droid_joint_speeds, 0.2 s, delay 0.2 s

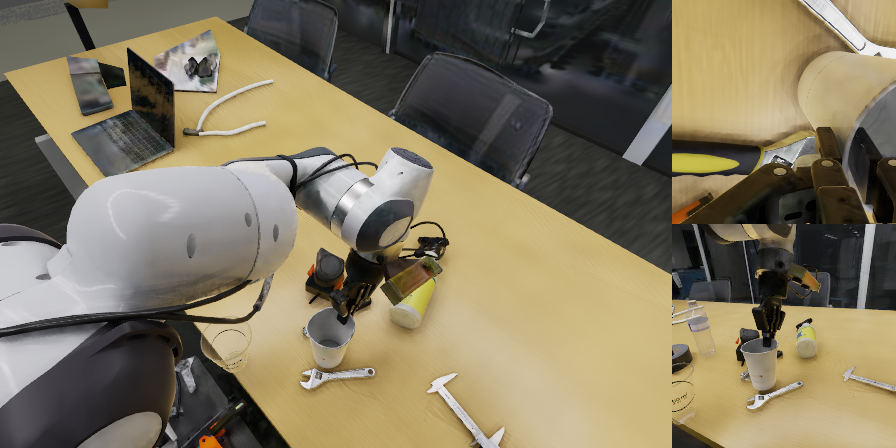R joints 19 4 -12 -120 3 103 -89, 446 67 110, -36 -2 -93, -93 -7 36, 9. Camera 182 -212 805, 43 51 -75, 76 -65 0

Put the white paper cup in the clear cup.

[-0.01, 0.01, 0.01, 0.01, 0.00, 0.00, 0.00, 0.88]
